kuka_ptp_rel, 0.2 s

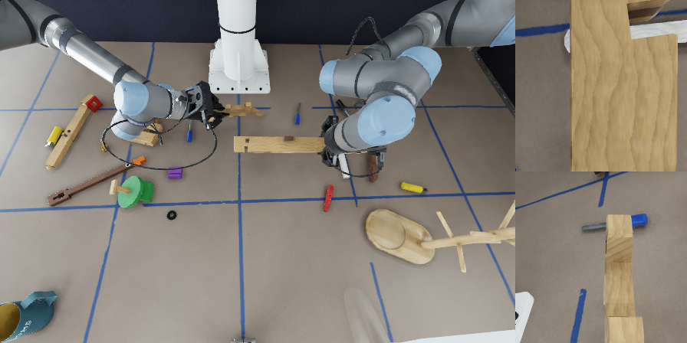R joints 31 -59 77 -16 142 14, 310 -49 109, -39 67 -64, 90 11 -43, 15. L joints -48 -128 -90 -66 -138 -126, 472 251 141, -40 0 -92, 91 -4 -40, 45. Camera 807 5 703, -41 7 -91, 6 100 5

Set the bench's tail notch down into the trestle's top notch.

R: PTP_REL {A1 -0.13, A2 0.08, A3 -0.53, A4 0.45, A5 -0.13, A6 -0.01}
R: GRIP(0.0)
L: GRIP(4.9)
